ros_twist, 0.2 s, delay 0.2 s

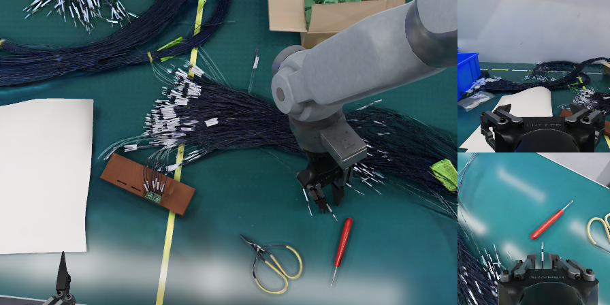R 302 -250 12, -41 -12 -90, -29 96 0, 24. L 300 219 166, 95 -16 -28, -16 -99 -1, 102. Camera 139 -37 970, 29 -6 -95, -21 -98 0

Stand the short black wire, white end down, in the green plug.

right_twist: {linear: {x: 0.000, y: 0.002, z: 0.007}, angular: {x: 0.02, y: 0.02, z: -0.02}}
right_gripper: {position: 0.000}
left_twist: {linear: {x: 0.000, y: 0.000, z: 0.000}, angular: {x: 0.00, y: 0.00, z: 0.00}}
left_gripper: {position: 0.102}
